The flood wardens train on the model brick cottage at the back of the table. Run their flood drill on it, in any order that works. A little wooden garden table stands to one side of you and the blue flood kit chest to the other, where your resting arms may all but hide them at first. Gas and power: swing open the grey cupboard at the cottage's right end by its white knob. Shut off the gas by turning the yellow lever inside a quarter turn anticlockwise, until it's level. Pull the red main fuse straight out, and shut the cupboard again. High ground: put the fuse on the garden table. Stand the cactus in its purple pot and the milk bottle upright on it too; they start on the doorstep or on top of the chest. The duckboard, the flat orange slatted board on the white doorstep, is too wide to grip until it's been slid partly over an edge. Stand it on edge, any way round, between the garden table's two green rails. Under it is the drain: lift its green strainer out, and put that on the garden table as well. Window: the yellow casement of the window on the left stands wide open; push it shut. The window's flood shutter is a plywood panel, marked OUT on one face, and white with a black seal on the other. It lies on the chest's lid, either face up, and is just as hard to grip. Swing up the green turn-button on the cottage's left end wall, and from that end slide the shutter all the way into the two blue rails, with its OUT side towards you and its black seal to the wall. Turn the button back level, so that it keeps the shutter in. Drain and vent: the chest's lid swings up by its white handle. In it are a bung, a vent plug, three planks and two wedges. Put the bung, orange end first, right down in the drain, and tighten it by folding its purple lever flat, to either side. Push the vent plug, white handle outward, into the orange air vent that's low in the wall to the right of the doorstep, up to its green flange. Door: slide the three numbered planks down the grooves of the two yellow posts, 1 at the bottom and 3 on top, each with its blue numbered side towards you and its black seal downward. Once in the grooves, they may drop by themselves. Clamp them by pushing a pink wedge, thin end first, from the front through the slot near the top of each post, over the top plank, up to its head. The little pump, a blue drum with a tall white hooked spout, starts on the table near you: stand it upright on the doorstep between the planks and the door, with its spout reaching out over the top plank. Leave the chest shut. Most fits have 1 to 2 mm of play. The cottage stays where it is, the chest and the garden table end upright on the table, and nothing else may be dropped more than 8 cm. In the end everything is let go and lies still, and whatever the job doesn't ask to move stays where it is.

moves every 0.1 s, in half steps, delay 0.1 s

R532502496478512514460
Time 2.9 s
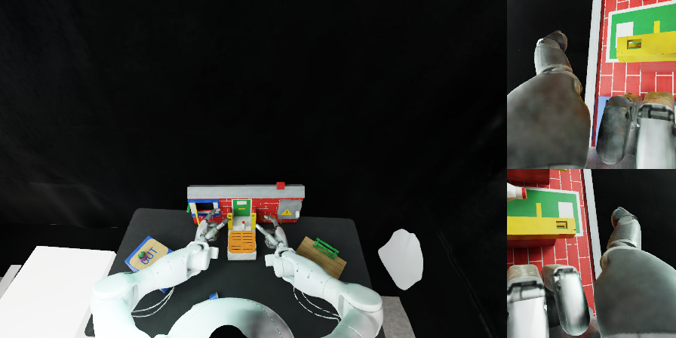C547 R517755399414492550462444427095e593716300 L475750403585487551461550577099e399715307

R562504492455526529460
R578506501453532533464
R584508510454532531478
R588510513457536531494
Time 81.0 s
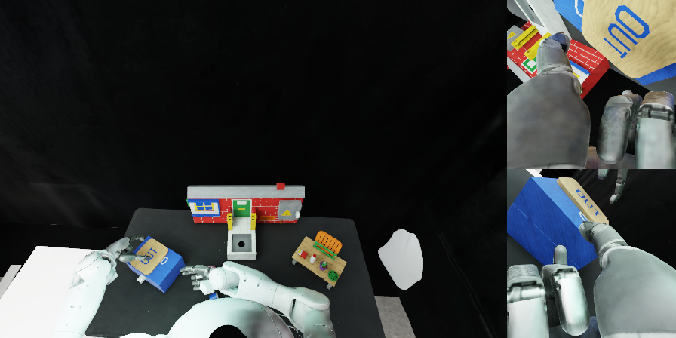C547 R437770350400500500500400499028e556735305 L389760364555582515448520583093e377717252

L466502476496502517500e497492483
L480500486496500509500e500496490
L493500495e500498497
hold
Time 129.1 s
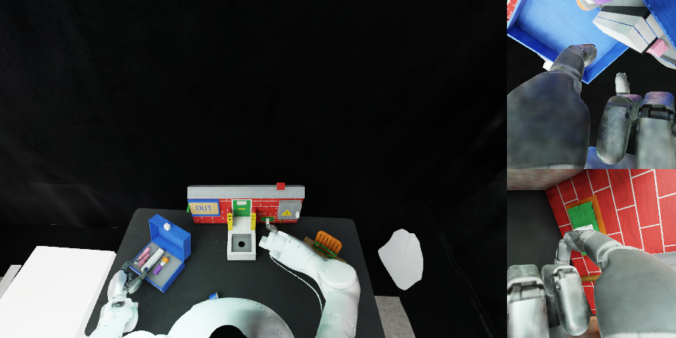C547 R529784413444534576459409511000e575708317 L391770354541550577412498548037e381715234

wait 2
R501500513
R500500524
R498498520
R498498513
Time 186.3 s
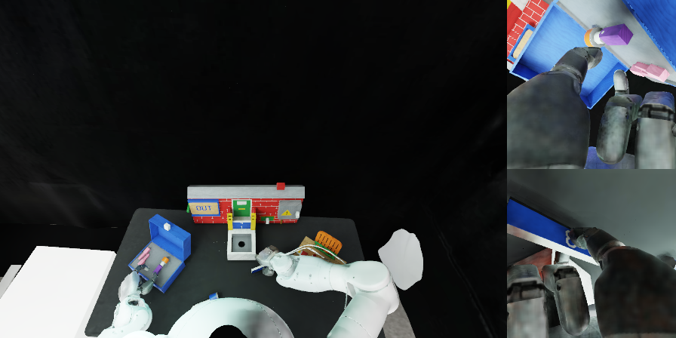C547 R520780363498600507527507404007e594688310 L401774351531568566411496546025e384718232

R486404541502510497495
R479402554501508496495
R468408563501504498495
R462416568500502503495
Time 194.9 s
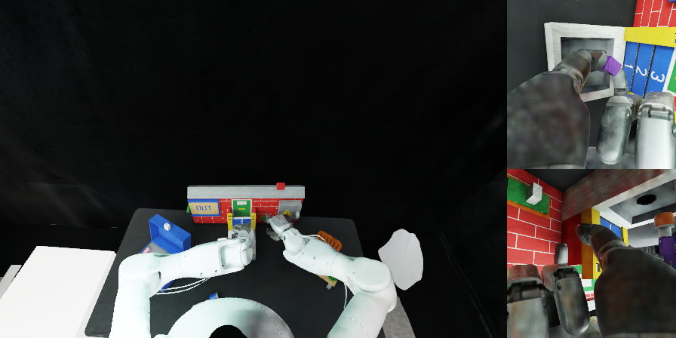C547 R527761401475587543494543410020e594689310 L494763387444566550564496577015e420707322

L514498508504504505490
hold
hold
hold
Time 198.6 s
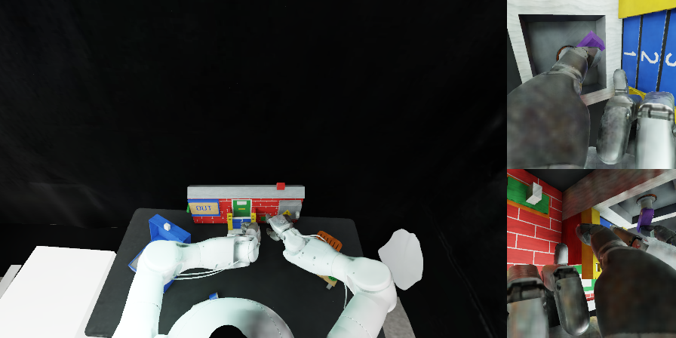C547 R527761401475587543494543410020e594689310 L496772395448567553566492575025e433698328

L489516509e508492503
L495512507
L499508502
hold
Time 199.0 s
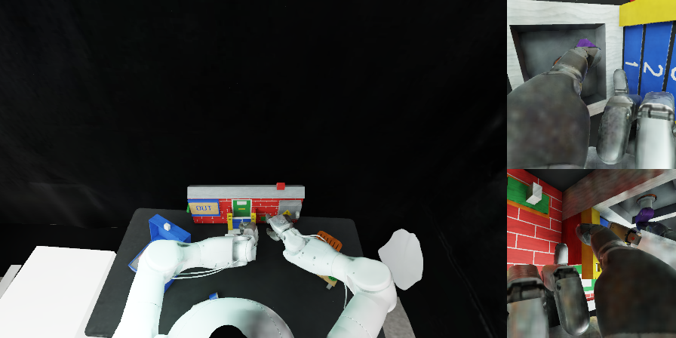C547 R527761401475587543494543410020e594689310 L494775397448567553565492575025e433697328

hold
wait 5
R500500500500500500525 L499478487500500500540
R500500500500500500525 L500452476500500500540
R500500500500500500511 L495446472492494487519
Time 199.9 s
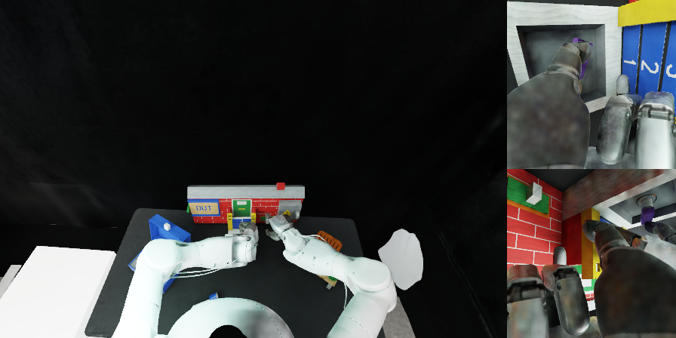C547 R527761401475587543494543410043e594689310 L494770394448567553566492575062e430695328

L490446473488486475500
R473506454491494506500 L482454477485478462500
R448512410482490512500 L479462478477472452500
R444516402480486511500 L473462479477472450500e423544463
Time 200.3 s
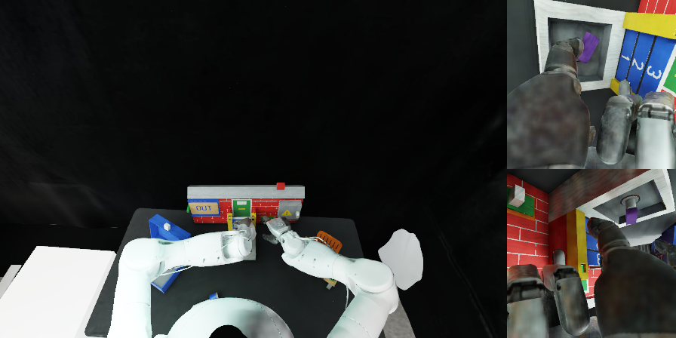C547 R520762391469588536496537407043e595689309 L492759388463586535550487586065e417695325

R440518404480484511500 L473460479480472449500e426552456
R436522406478482511500 L471466479478474448500
R433522407478480511500 L471462482478476448500
R429524409479478512500 L467460484480476449500
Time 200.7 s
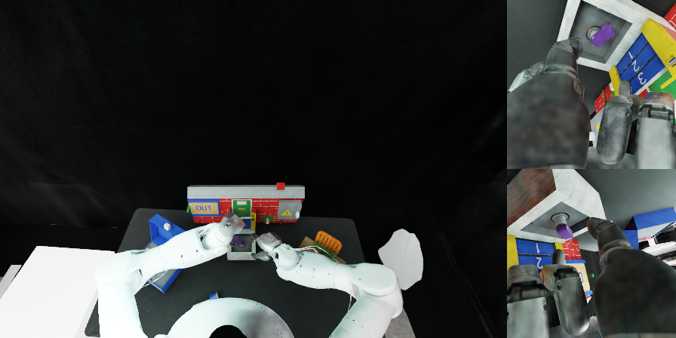C547 R506766370457589517507522403043e596691308 L486750383497599514526487596065e402702316

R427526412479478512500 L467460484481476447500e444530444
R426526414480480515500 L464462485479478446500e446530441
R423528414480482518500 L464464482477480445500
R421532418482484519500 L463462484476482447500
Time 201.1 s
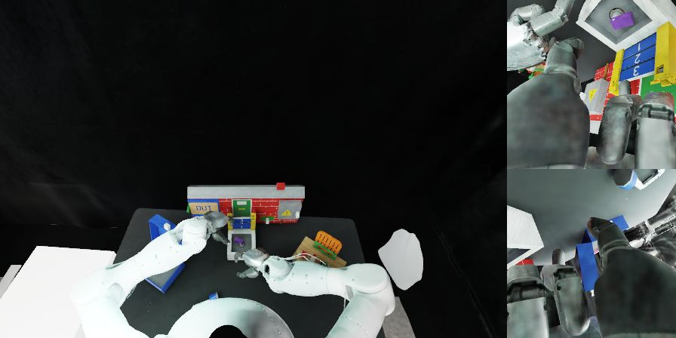C547 R489772351446584496521508403043e592697310 L479741379537593501505497600065e390706304

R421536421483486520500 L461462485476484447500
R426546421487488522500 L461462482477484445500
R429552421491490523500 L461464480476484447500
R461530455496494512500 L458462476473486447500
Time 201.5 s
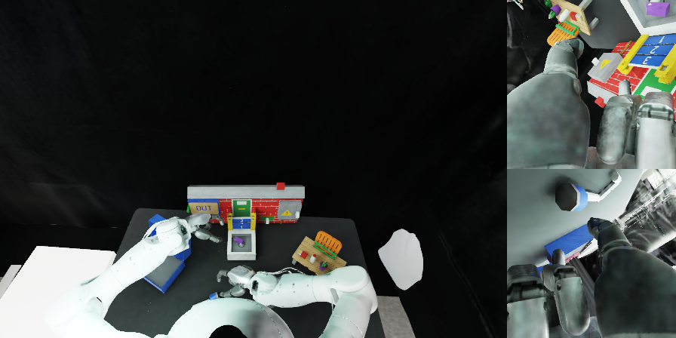C547 R473781334434573483529504404043e585706312 L472732375572568491496516599065e380705292

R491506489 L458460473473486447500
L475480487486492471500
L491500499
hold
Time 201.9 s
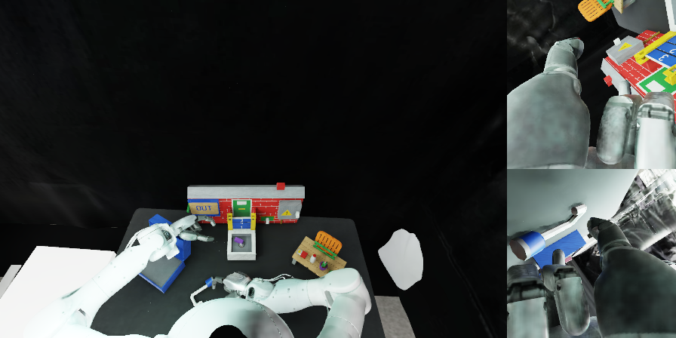C547 R472782333433572482530503405043e582710313 L466727372587548489496528596065e376703284

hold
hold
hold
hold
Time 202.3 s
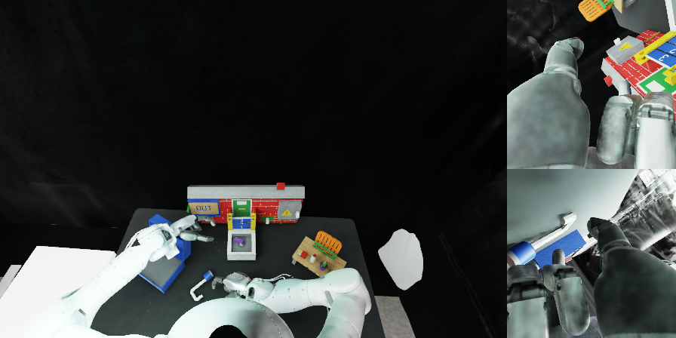C547 R472782333433572482530503405043e580708314 L466727372587548489496528596065e376704284

R492482519506482485500 L506520502519494501500
R483464535512464469500 L515542503537486499500
R468472560520466465500 L517552500540486499500
R457488579528472463500 L517550500539486500500
R457514579529478459500 L510528500520492499500
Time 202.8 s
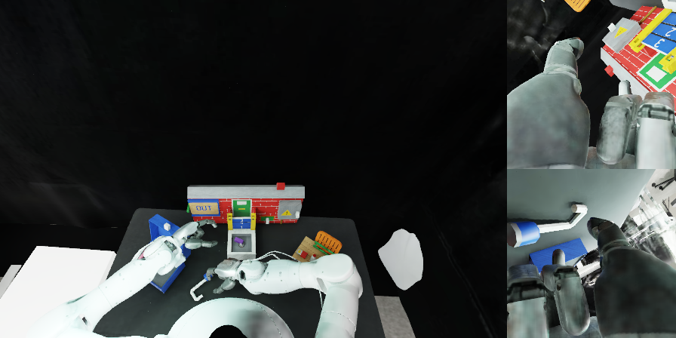C547 R465777346460590481553505416043e570699322 L469737373587548514485498599065e376707282

R461536580525482457500 L504506498
R477522543513490475500
R492502504
hold
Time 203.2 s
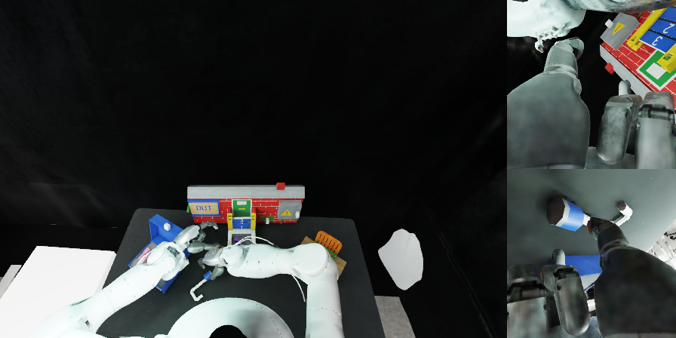C547 R460781356480597489561504421043e556696326 L469738372587548515485497599065e377709281

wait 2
R501524496499498502500
R499546494499494502500
R499538494
R498524496
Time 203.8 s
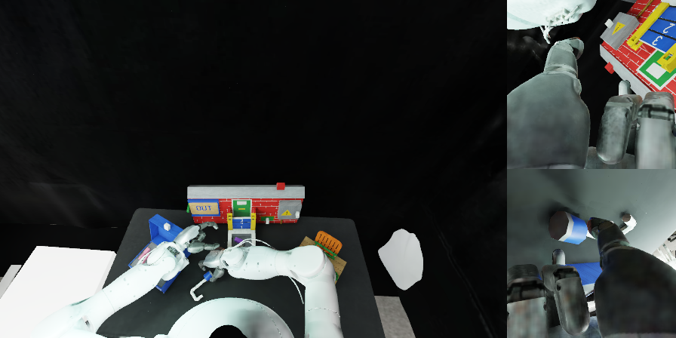C547 R460788355479597488562504422043e554699326 L469738372587548515485497599065e377709281

R497520498
R497520498
R498512499
Re505510496
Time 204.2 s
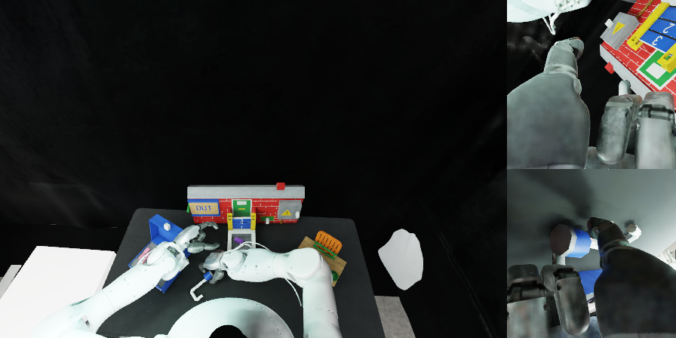C547 R460792355479597488562503422043e553702325 L469738372587548515485497599065e377709281

Re505510496
hold
R500500500500500500475
R500500500500500500475
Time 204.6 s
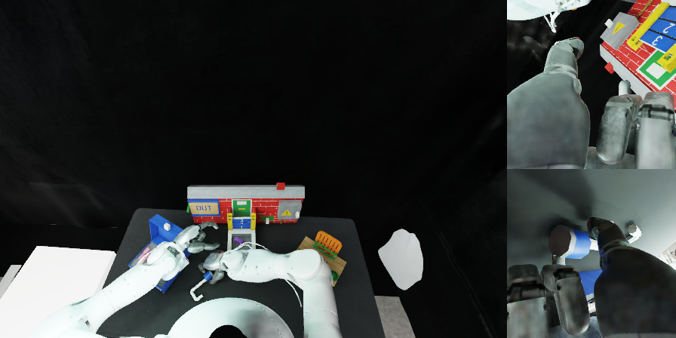C547 R460792355479597488563504422029e553703325 L469738372587548515485497599065e377709281

R500500500500500500493
R500500500500500500495
R500500500500500500495
R500500500500500500495
R500500500500500500505
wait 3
R500472500
R502444501
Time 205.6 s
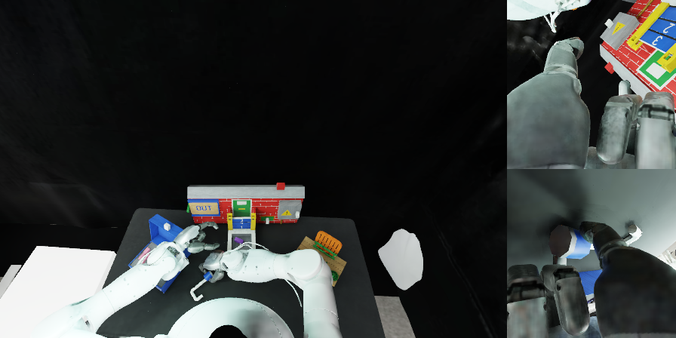C547 R460789354480597488563503422027e557702325 L469738372587548515485497599065e377709281

R531430512493510520500
R560424522486520537500
R587434536482522543500
R598444542480518547500
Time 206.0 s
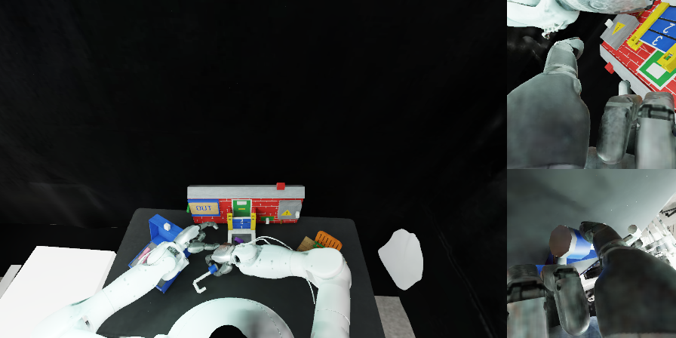C547 R471774359456588483552510415027e571699321 L469738372587548515485497599065e377709281

R601460551481522545500
R600470563482526543500
R584476571482534543500
R567478576481540545500
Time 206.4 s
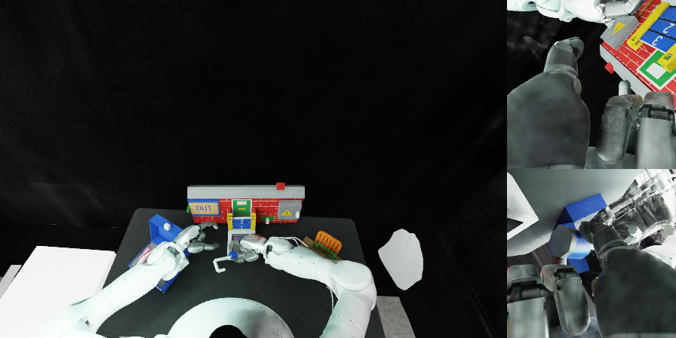C547 R492766372425564484530511405027e585704313 L469738372587548515485497599065e377709281

R525462566480532547500
R488446560478526548500
R485466531488514528500
R497494505
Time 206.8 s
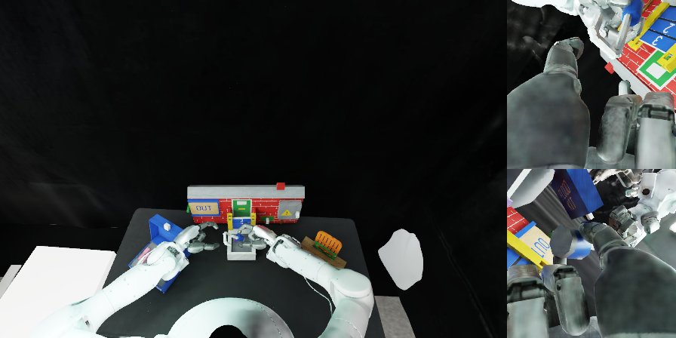C547 R494758384407537493509503400027e585711310 L469738372587548515485497599065e377709282

R500500500
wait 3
L521514505504506501500
L544528511506512502500
L546526508503510500500
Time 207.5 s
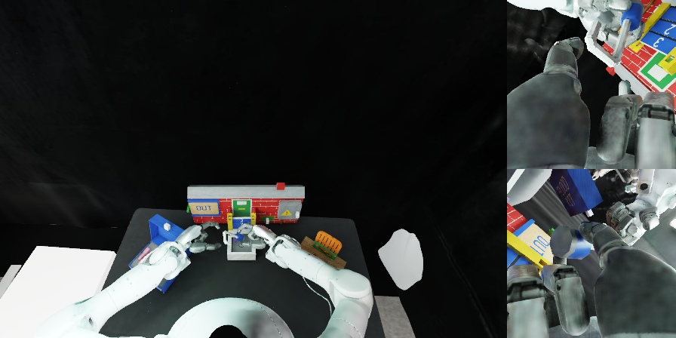C547 R494758384407537494508503400027e585711310 L474741374587548513489494599065e379712283

L540520506
L520510502
L506502499
hold
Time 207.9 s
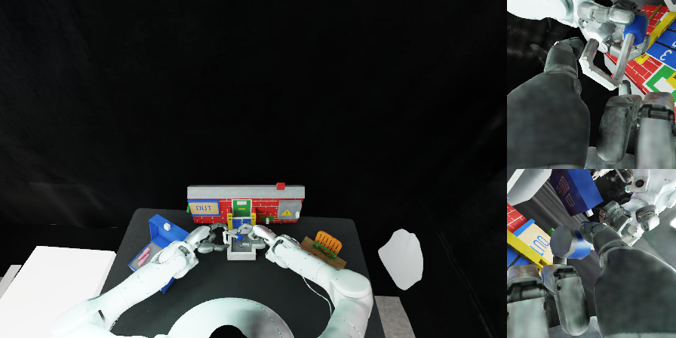C547 R494758384407537494508503400027e585711310 L479744374587547511490494599065e383716287

hold
L500500500500500500478
L500500500500500500478
L500500500500500500490
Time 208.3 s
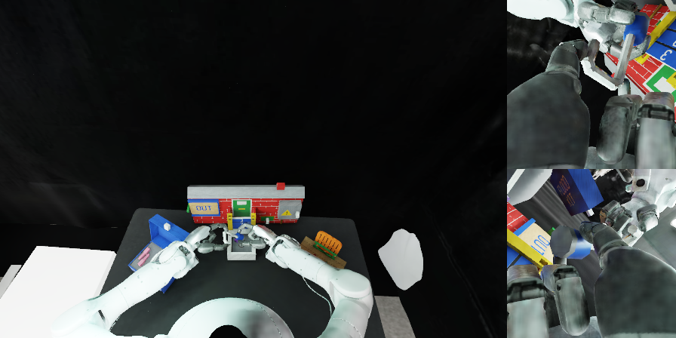C547 R494758384407537494508503400027e585711310 L479744374588547511490494599057e383716287

L500500500500500500490
L500500500500500500490
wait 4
R500500500500500500529
R500500500500500500529
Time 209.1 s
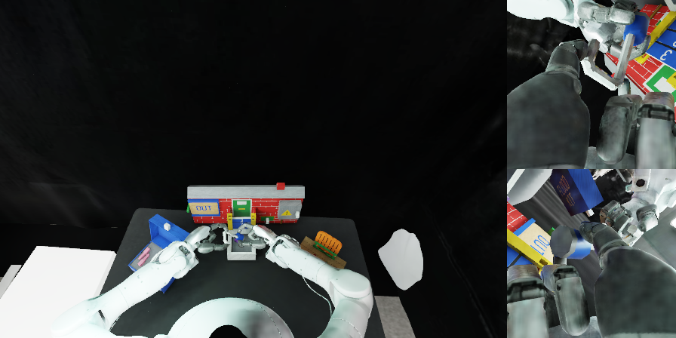C547 R494758384407537493508503400038e585711310 L479744374588547511490494599056e383716287

R502500501500500500514
hold
hold
hold
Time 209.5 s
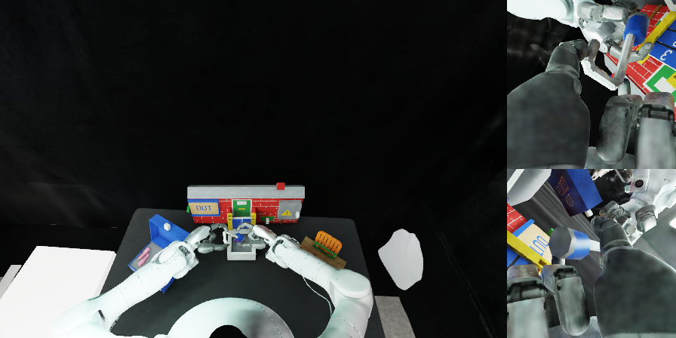C547 R494758384407537493508503400051e586711310 L479744374588547511490494599056e383716287

hold
R523490502
R547482503
R553480505
R553478505
R529486503
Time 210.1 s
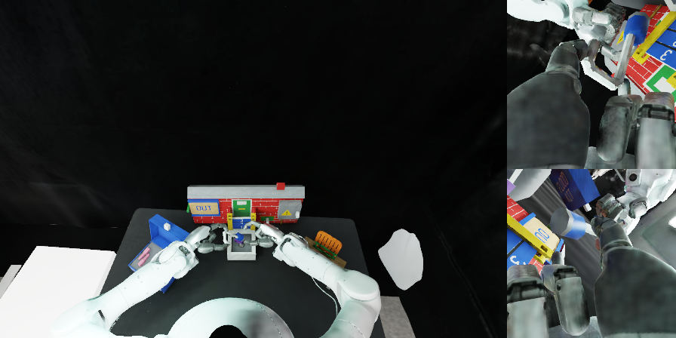C547 R505754385407537493509503400051e590709308 L479744374588547511490494599056e383716287

R507496500e506506492
Re502508494
hold
hold
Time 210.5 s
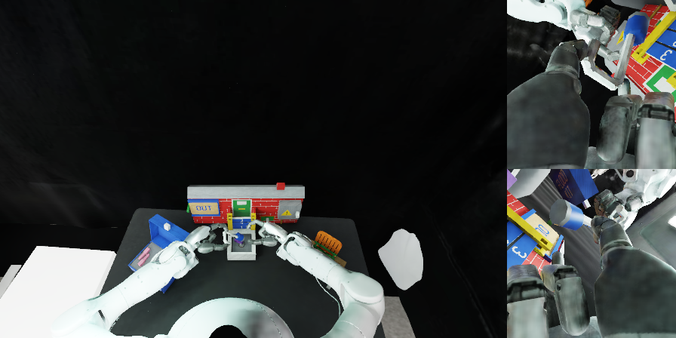C547 R506753385407537494508503400051e593708305 L479744374588547511490494599056e382714287

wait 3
R499500460 L476452510501500513490
R500500420 L452406520502498526490
R504504452 L461390534499500533490
R503502492 L480388542495502538490
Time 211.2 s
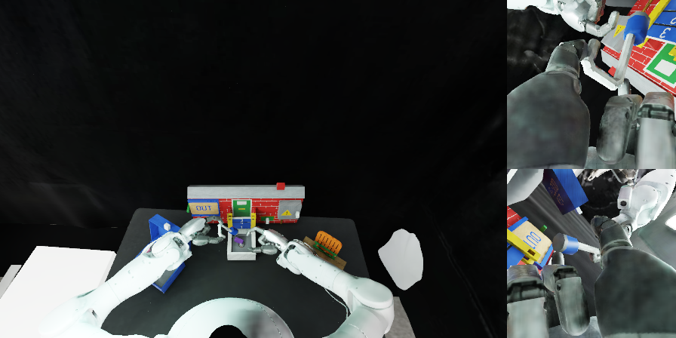C547 R505753375407536493509503400051e597707302 L472728379578562511491494599056e382708291

L528412551491508540490
L570440561486514544490
Re501512491 L584488568491514540490e607492616
Re502514490 L583534573498512535490e610494594
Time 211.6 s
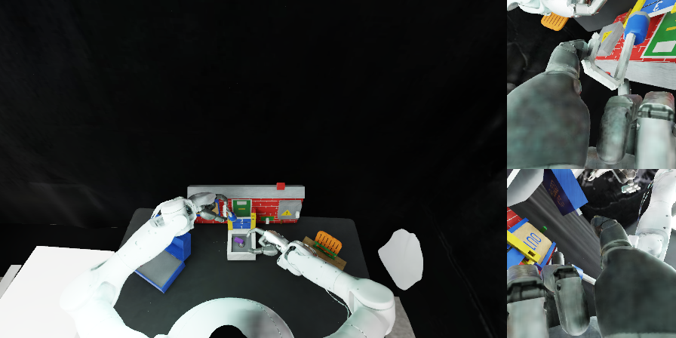C547 R505753375407537493508504400051e597707301 L482716393555584501499499600056e394702309

L568558577501506537490
L554562584507498539490
L532534545505498521490
L514504505
